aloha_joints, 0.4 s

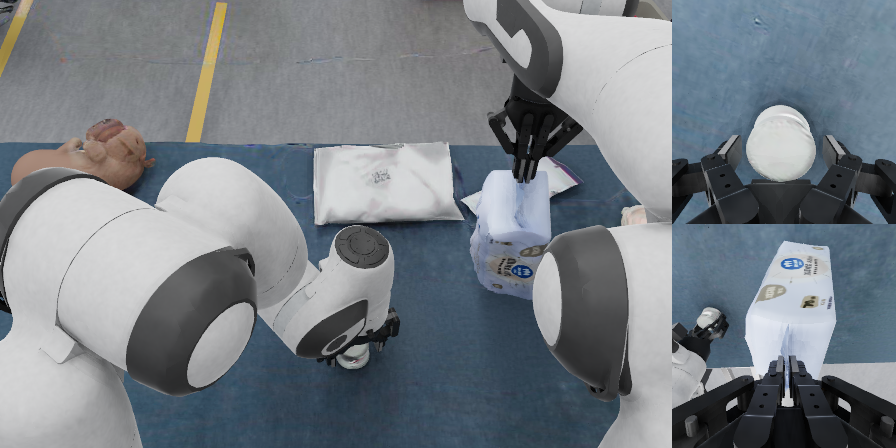R joints 23 8 -23 -100 5 83 -44, 485 -225 337, -43 3 -90, -4 -100 -1, 4. L joints -17 13 -17 -152 13 163 -114, 334 0 32, 0 0 -100, 38 -92 -1, 73. Camera -107 14 1068, 56 2 -83, 4 -100 0
[-0.293, 0.220, -0.297, -2.653, 0.235, 2.851, -1.987, 0.86, 0.400, 0.143, -0.394, -1.750, 0.082, 1.441, -0.766, 0.04]

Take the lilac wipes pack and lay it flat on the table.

[-0.242, 0.071, -0.378, -2.675, 0.074, 2.736, -1.865, 0.86, 0.400, 0.143, -0.394, -1.750, 0.082, 1.441, -0.766, 0.00]
